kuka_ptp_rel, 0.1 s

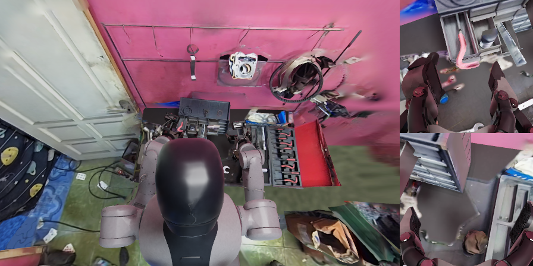R joints -88 -79 93 -126 -76 -3 64, 462 -248 189, 81 11 -57, 14 -99 0, 121. L joints 72 -90 -70 -123 84 0 -80, 463 70 245, 71 -30 -64, -39 -92 0, 59. Camera -20 -27 1283, 41 -2 -91, -3 -100 0

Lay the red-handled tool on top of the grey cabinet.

L: PTP_REL {A1 0.09, A2 0.02, A3 0.01, A4 0.11, A5 0.02, A6 0.01, A7 0.16}
L: GRIP(58.1)
